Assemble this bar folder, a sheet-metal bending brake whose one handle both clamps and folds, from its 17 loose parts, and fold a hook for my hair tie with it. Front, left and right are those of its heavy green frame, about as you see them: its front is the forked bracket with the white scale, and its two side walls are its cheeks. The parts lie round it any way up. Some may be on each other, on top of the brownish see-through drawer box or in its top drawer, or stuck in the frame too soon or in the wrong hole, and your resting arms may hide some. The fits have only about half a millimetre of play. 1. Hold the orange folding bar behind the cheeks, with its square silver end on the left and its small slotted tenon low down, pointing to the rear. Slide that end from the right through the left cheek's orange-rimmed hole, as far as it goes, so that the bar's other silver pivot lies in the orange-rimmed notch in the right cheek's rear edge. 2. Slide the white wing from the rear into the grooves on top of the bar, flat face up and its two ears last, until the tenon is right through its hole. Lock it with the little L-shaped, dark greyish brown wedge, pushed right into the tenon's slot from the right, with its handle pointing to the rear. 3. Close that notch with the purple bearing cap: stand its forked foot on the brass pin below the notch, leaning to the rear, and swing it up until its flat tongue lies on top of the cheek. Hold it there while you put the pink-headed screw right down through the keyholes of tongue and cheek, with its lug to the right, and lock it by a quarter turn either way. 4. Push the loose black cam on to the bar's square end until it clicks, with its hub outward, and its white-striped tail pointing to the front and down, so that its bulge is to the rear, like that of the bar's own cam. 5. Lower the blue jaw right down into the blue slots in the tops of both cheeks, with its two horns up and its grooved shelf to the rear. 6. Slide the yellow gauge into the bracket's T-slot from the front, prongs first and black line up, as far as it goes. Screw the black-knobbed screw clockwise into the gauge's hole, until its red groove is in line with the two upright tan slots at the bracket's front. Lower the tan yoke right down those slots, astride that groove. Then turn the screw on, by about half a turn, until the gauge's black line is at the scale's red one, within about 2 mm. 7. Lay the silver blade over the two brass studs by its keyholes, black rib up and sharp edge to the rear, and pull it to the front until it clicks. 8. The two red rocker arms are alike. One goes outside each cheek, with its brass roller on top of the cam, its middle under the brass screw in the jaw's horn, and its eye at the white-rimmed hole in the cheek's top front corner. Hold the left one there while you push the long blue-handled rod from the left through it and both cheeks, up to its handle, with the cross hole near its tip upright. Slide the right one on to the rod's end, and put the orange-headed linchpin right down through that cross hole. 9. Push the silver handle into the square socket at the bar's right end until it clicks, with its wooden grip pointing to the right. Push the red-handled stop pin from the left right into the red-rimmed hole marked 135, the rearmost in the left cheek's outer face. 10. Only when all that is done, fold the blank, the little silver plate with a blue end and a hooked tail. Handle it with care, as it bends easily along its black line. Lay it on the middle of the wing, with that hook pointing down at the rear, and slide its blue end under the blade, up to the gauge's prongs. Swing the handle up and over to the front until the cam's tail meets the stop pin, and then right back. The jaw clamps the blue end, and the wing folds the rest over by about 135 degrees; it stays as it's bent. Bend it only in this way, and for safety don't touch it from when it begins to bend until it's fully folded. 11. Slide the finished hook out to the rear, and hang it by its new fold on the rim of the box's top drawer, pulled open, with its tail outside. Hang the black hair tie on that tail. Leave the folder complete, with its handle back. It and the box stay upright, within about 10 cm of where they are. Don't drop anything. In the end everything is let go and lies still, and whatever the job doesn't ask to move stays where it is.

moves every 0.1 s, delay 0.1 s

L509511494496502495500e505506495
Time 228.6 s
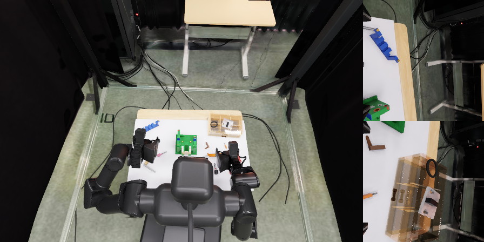C563 R571802361492559580600499510105e581795245 L456768366512556582599501484105e401779278

L533534477485507482500e520521481
L558551456474512467500e537534464
L570549444470513459500e547535451
L562533446473509461500e546526450
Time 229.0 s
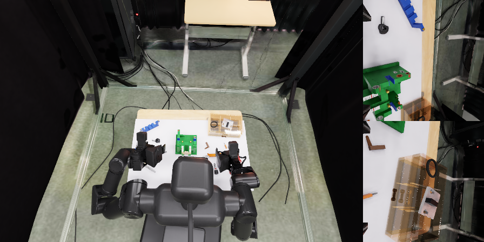C563 R571802361492559580600499510105e581795245 L473781353542565564591465476105e408785271

L540516463482504473500e533514464
L516506484492501489500e514505484
L503502496498501498500
hold
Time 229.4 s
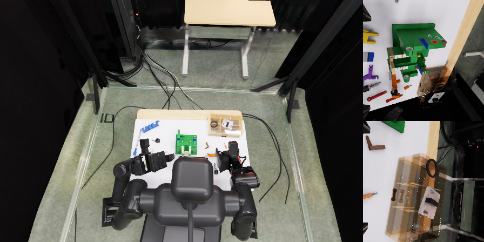C563 R571802361492559580600499510105e581795245 L486788341565560547574435482105e420792258

hold
hold
hold
R498502499501496500460
R495504499503492501460
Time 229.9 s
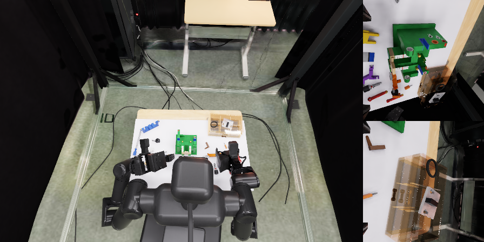C563 R570802361491558581599499511102e582794244 L486788341565560547574435482105e420792258

R494510496503487500460
R493514494504484500460
R493516493504482499471e546471479
R494517492503482498481e545472487
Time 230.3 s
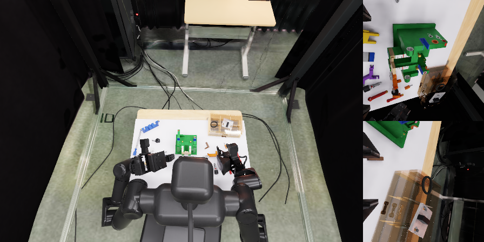C563 R566803361474551582595499531049e593788237 L486788341565560546574435482105e420792258

R495516493502482496493
R494515494502482496500
R493513495502481496500
R494513495502481495500
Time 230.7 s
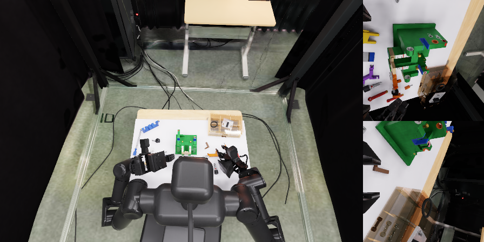C563 R563807359455549575583494555037e607779236 L486788341565560546574435482105e420792258

R495511497501482494500
R495511497501482493500
R496508499501482492500
R496509499500482492500
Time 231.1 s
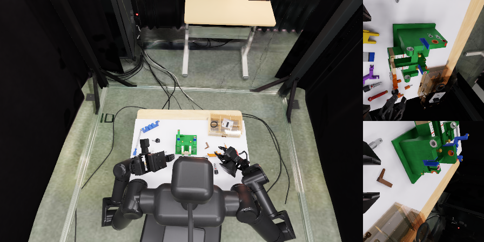C563 R560812357440552561565486575037e617774242 L486788341565560546573435482105e420792258

R496507500500483491500
R497507500499483489500
R497505500498483488500
R497504501498484488500
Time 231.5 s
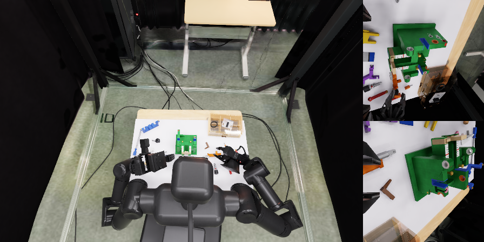C563 R558815356435563542539480590037e626769254 L486788341565560546573435482105e420792258

R497504501497486487500
R498504501497486486500
R498502502496487486500
R498502502496488485500
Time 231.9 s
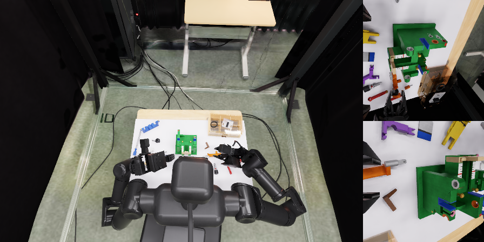C563 R557817355440575527520481596037e631765266 L486788341565560546573435482105e420792258

R498501503495490485500
R497499502494490485500
R497498503494492484500
R495498503493493484500
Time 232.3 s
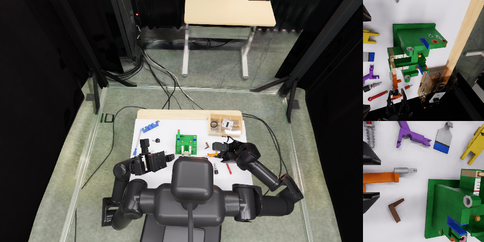C563 R558819354456589512502488599037e630764280 L486788341565560546573435482105e420792258

R494497503493495486500
R496497504494497488500
R497498503497498493500
R497499503
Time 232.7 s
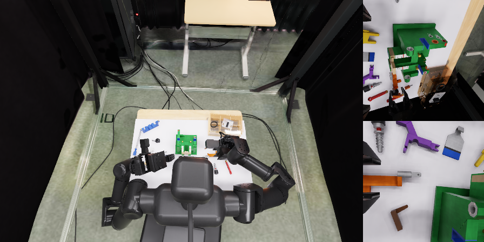C563 R557819355474596500495499600037e626764293 L486788341565560546573435482105e420792258

hold
hold
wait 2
R497512499
R494523499500501500500
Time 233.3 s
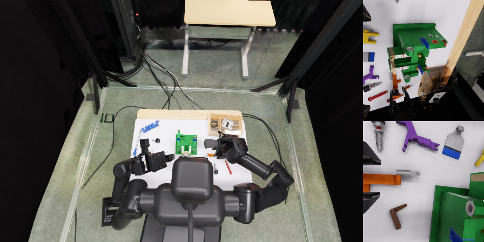C563 R557819355474597500495498600037e625765294 L486788341565560546573435482105e420792258

R493528496
R493525497
R495519498
R496515498
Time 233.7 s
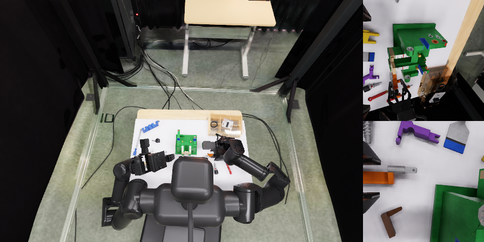C563 R554828355474597500495498600037e623768294 L486788341565560546573435482105e420792258

R497510498
R498507498
R499504499
R500503499
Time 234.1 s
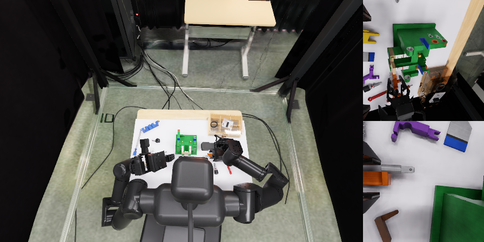C563 R554832355474597500495499600037e621770294 L486788341565560546573435482105e420792258

R499502499500500500463
R499501499500500500463
R500501499500500501474
R500501499500500501482
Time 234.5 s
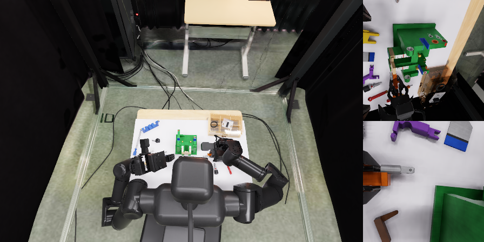C563 R553832355474597500495499600018e621770294 L486788341565560546573435482105e420792258

R501501499500500500482
R501501499500500499482
R501496499
R501490498
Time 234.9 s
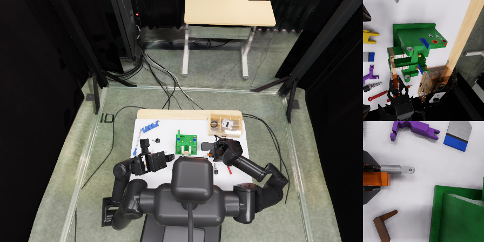C563 R553832355474597500496499600019e622770294 L486788341565560546573435482105e420792258

R500485500
R501484502
R494475508
R488465514
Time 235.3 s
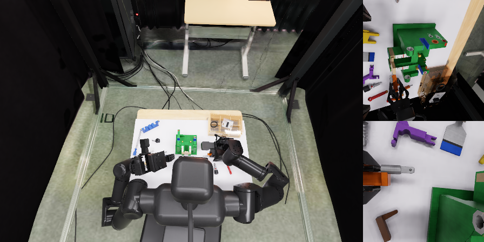C563 R553827354474597499496500600019e622769296 L486788341565560546573435482105e420792258

R482459518
R481459518
R481459518
R481459518
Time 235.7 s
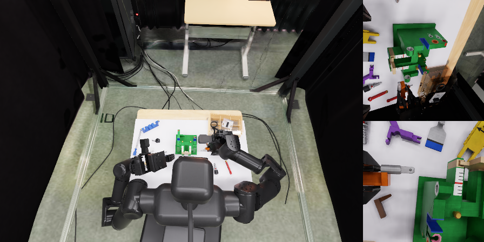C563 R546810361474597499496500600019e618765307 L486788341565560546573435482105e420792258

R483460519e491475533
R483460519e491470533
R491473514
R496489507
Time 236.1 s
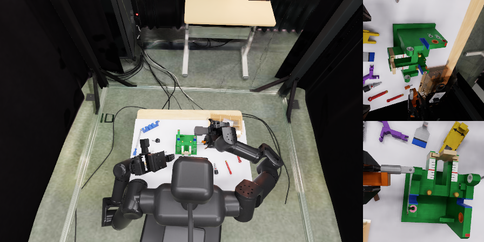C563 R541798366474597500496499600019e614758316 L486788341565560546573435482105e420792258

R500500500
hold
R494501505499500501490e496499504
R480504518499501502490e484496517
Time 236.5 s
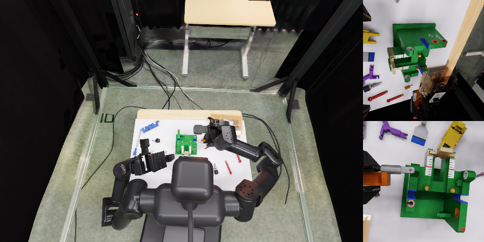C563 R540797367474597499496499600019e611756320 L486788341565560546573435482105e420792258

R464507533499503502490e468489530
R454506542499504501490e457481538
R454503543500504499490e453475538
R462498538502504497490e457474531
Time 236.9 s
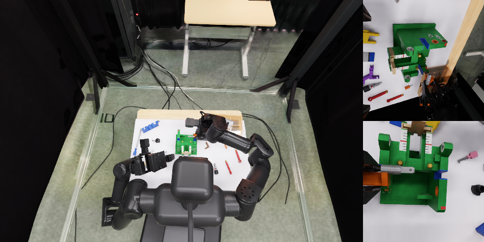C563 R525801379472596499500501600019e601752329 L486788341565560546573435482105e420792258

R476496525502503497490e471480519
R491497512e488490508
R500499504
hold
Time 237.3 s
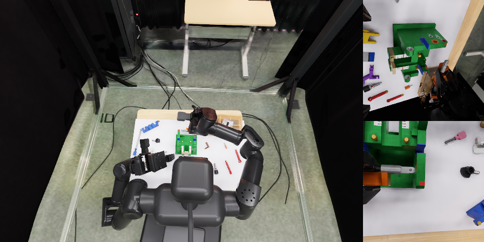C563 R517800388474597501503500600019e591747336 L486788341565560546573435482105e420792258

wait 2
R500511501e500506498
R500532502e498518494
R500541499e498522493
R499527495e499514495
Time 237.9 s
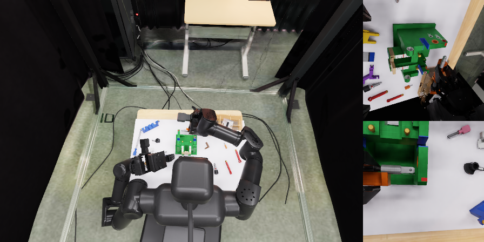C563 R518807389474597502503498600019e590749335 L486788341565560546573435482105e420792258

R499508497
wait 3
R499502498
R498504496500499501490
R498504496
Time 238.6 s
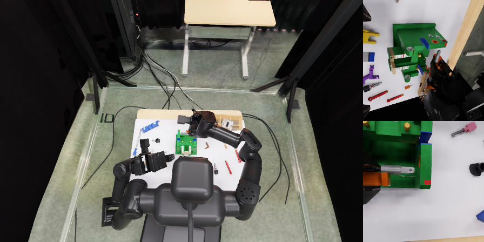C563 R517811388474597501503500600019e590752334 L486788341565560546573435482105e420792258

R500505496500499500490
R501505497
R501505497500499500490
R500505496
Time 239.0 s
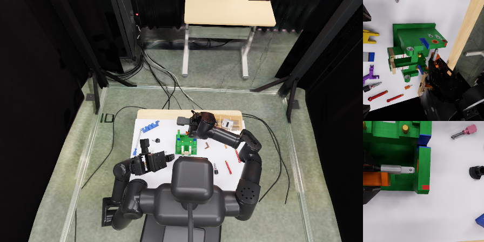C563 R517813387474596501502500600019e590753334 L486788341565560546573435482105e420792258

R500506496500498500490
R501505496
R501503498
R500501499
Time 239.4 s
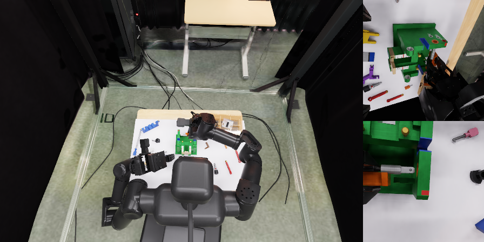C563 R516814385473596500500500600019e591754333 L486788341565560546573435482105e420792258

R497501499
R495501499
R495501499
R496501500
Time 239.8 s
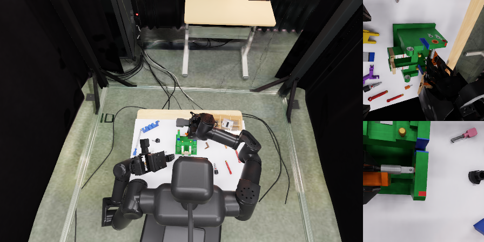C563 R515814385473596500499500600019e590754334 L486788341565560546573435482105e420792258

R495501500
R496501500
R496501500
R495500500
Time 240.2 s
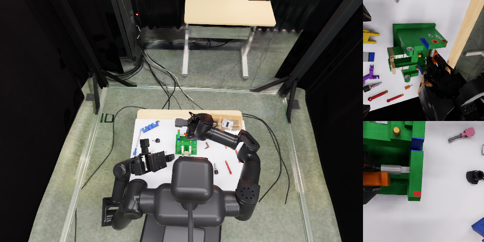C563 R513815385473596500500500600018e588754334 L486788341565560546573435482105e420792258

R496500500
R496500500500501499490
R495500499500502499490
R495500499
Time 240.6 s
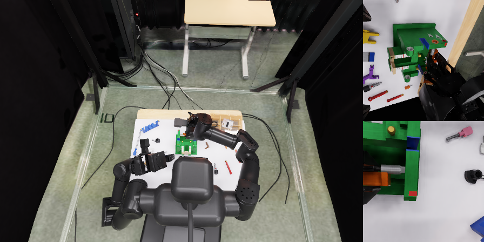C563 R511815385474597500501500600018e586754335 L486788341565560546573435482105e420792258

R495500500500501500490
R494500500
R494500500
R495500500
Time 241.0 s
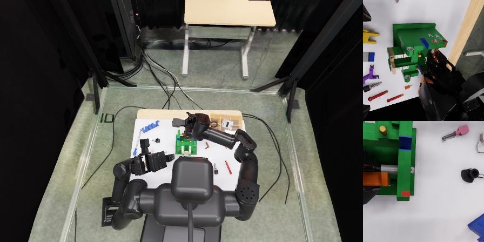C563 R510815385474597501502500600019e584754335 L486788341565560546573435482105e420792258

R494500500500501500490
R495500500
R494500499
R494500500
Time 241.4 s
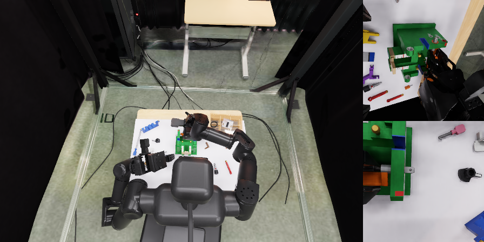C563 R508815385474597501503500600019e583755335 L486788341565560546573435482105e420792258

R494500500
R497500500
hold
hold
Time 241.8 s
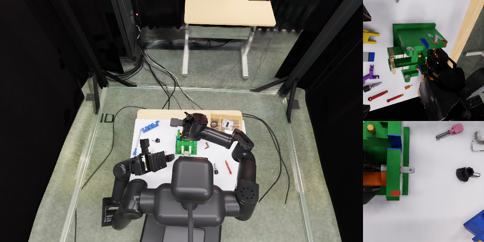C563 R507815385474597501503500600019e581755336 L486788341565560546573435482105e420792258

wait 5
R498500499500500500514
R498500499500500500511
R498500499500500500510
hold
hold
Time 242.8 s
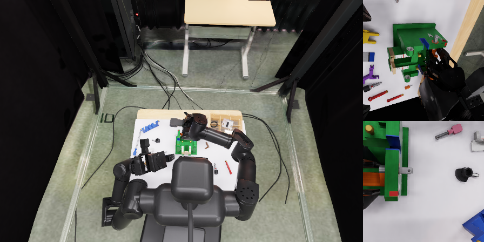C563 R506815385474597501503500600029e581755336 L486788341565560546573435482105e420792258

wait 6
R502496500
R503492500
R508484501502499501500
R512479501503499501500
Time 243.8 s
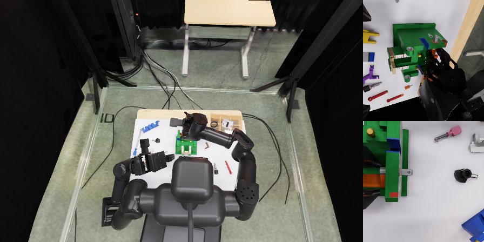C563 R507812384474597501502500600029e584753335 L486788341565560546573435482105e420792258

R519477498506497501500
R522477494509495501500
R526479492511494501500
R525481491511493502500
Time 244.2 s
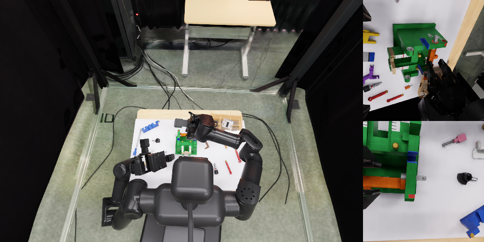C563 R514804383473596508498491600029e593751334 L486788341565560546573435482105e420792258

R525485490510493502500
R525488489510494501500
R524490489510494501500
R523491488510493502500
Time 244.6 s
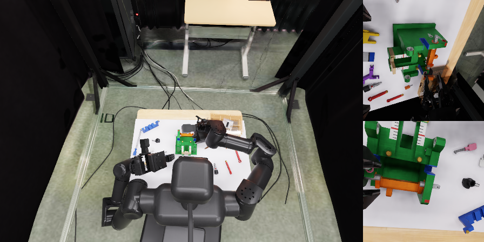C563 R524797378469593521488474596029e609749325 L486788341565560546573435482105e420792258

R522493489510493502500
R521494489510494501500
R519494490510494501500
R518495490510494501500
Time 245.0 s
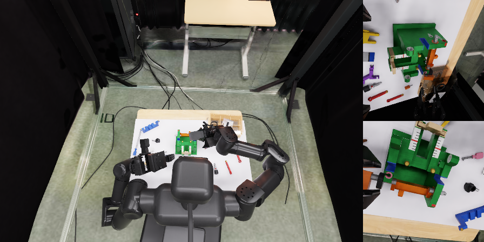C563 R531794375464588531480461590029e620748317 L486788341565560546573435482105e420792258

R518496492510494501500
R517497492510494502500
R515497492509494502500
R514498492508494501500
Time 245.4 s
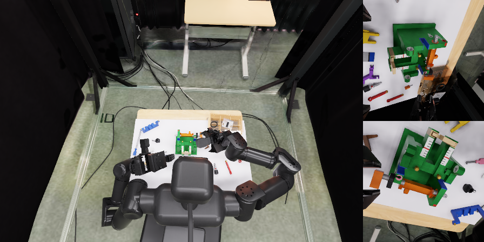C563 R537792372458581541473446580029e630745305 L486788341565560546573435482105e420792258

R509499496506497500500
R508500497506497500500
R506499496507495501500
R508501495505496500500
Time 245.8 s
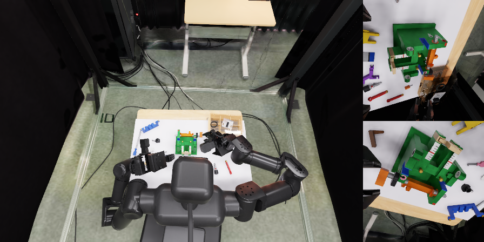C563 R539790371455576546470438572029e634743298 L486788341565560546573435482105e420792258

R508501496506496500500
R506500496508495501500
R506502496505497500500
R505502496505496500500
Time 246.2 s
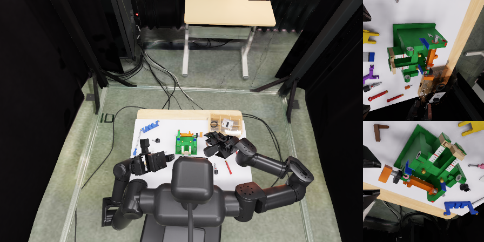C563 R541790370451571551466431564029e637740292 L486788341565560546573435482105e420792258

R504500497508494501500
R506502498508495501500
R505503499507496500500
R504504499503498500500
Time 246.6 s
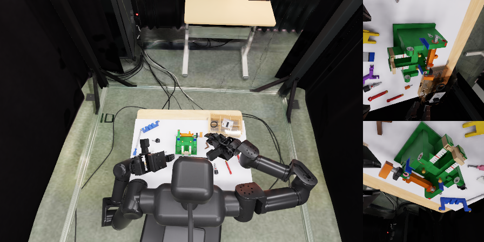C563 R542789370446564555463423553029e639738288 L486788341565560546573435482105e420792258

R503504499
R503502499
R502502499
R502501499
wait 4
L502499501e500500501
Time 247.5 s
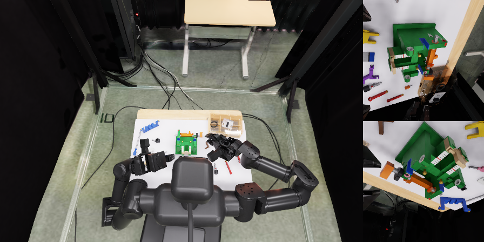C563 R543789369445563555463423551029e639737287 L486788341565560546573435482105e420792259

L506498503502502499500e498500506
L513496506504504499500e496500512
L519494508506507500500e494500520
L525492510508509500500e492499527
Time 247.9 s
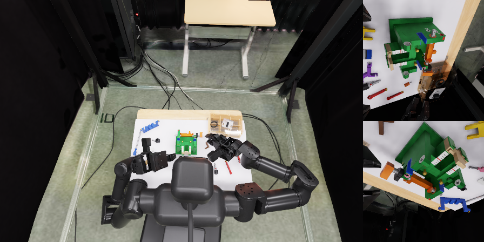C563 R543790369445563555463423551029e639737287 L490786343567558546572435476105e418791262

L530491511509511500500e490497532
L533492510510512500500e488494536
L534493510512514502500e487491539
L534496508513515503500e486487542
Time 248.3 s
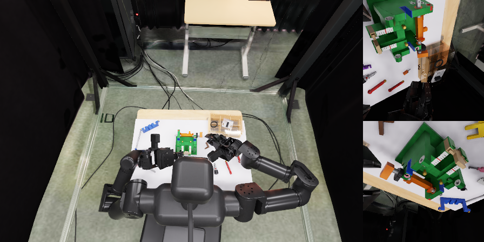C563 R543790369445563555463423551029e639737287 L502783347574552542567440456105e414789275

L532500506513516504500e485483542
L528506504513517506500e484478542
L523511504514518508500e483473542
L515516504513518510500e483469539
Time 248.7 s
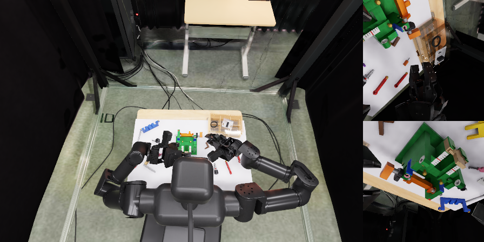C563 R543790369445563555463423551029e639737287 L514784350580549534557455431105e408782291

L506522505513518512500e483466535
L495526508512517514500e482463530
L484530509511517516500e482461524
L473531512510516516500e482459518
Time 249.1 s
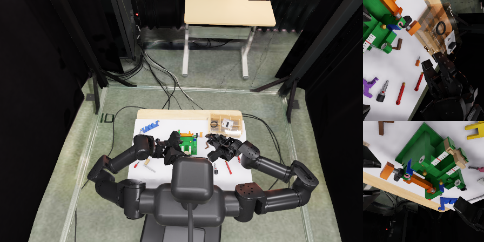C563 R543790369445563555463423551029e639737287 L515793352578558523542478412105e400768304

L463532513508514517500e481459511
L453531514506512518500e483460506
L445528514505511519500e483462500
L438524514504509519500e484465495
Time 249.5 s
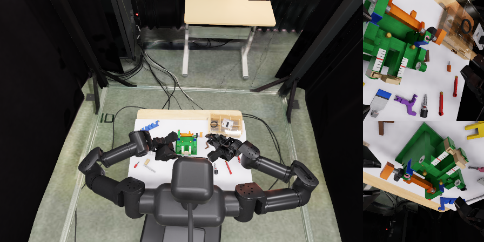C563 R543790369445563555463423551029e639737287 L498805357566573515525497403105e393752308

L434520511501508518500e485468491
L433516508500506517500e486472488
L434512506499504515500e488476485
L438509501497503514500e489480484
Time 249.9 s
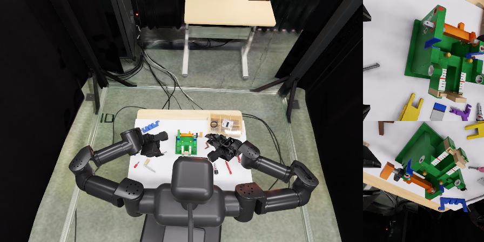C563 R543790369445563555463423551029e639737287 L472813362547587511514504401105e387739304

L442507499497502513500e491484485
L450504497497501511500e493487485
L458503496497500509500e494491487
L467502496497500506500e495493489
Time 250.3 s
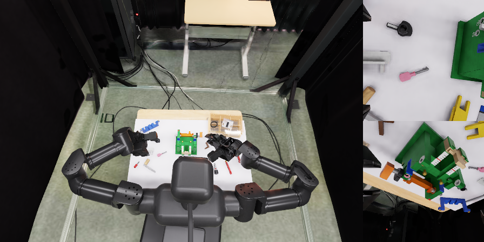C563 R543790369445563555463423551029e639737287 L447815361530595505511502401105e383733298

L476501496498500504500e497495491
L486501498e498497495
L495501499e499499498
hold
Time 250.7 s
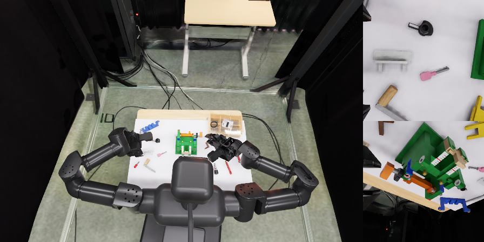C563 R543790369445563555463423551029e639737287 L441816360527596503511500401105e382731295

hold
hold
hold
L500500500500500501460
L500500500500500501460
